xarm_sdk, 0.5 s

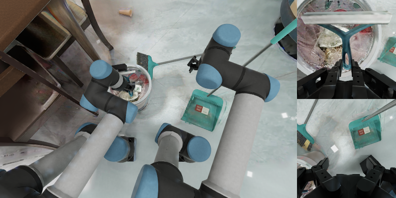R 327 -202 459, 0 1 -100, -67 -74 -1, 85. L 310 149 340, 9 -25 -97, 2 -97 25, 19. Camera -5 29 1139, 31 1 -95, 0 -100 -1
right.set_servo_cartesian([326.8, -201.6, 459.4, -179.6, 0.1, -42.3])
right.set_gripper_position(849)
left.set_servo_cartesian([309.6, 149.2, 339.5, 165.5, -4.5, 2.5])
left.set_gripper_position(189)

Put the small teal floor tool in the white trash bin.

right.set_servo_cartesian([326.7, -201.6, 459.3, -179.6, 0.1, -42.3])
left.set_servo_cartesian([342.4, 152.1, 198.1, 173.7, -4.4, -2.3])
left.set_gripper_position(0)
